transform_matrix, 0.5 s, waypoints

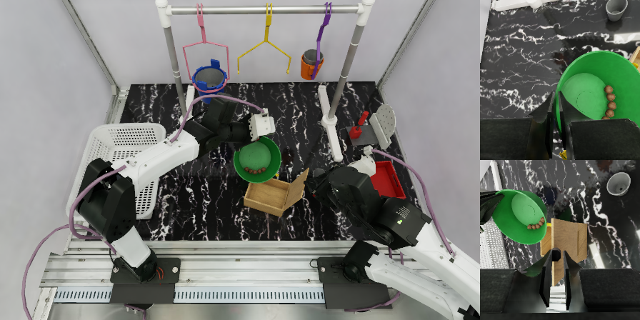R 194 -172 205, 81 17 -56, -25 -76 -60, 14. L 360 -32 184, 31 -80 -52, -93 -13 -35, 4. Camera -119 10 850, 51 2 -86, 0 -100 -2
right matrix: 0.526 -0.255 0.812 0.194 -0.629 -0.759 0.169 -0.172 0.573 -0.599 -0.559 0.205; gripper: 0.014
left matrix: -0.211 -0.928 0.307 0.360 -0.586 -0.132 -0.800 -0.032 0.783 -0.349 -0.516 0.184; gripper: 0.004

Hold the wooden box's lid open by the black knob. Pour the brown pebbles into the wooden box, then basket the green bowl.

right matrix: 0.525 -0.255 0.812 0.195 -0.628 -0.760 0.168 -0.173 0.574 -0.598 -0.559 0.206; gripper: 0.000
left matrix: -0.542 -0.662 0.518 0.321 -0.618 -0.105 -0.779 -0.038 0.570 -0.742 -0.352 0.214; gripper: 0.000
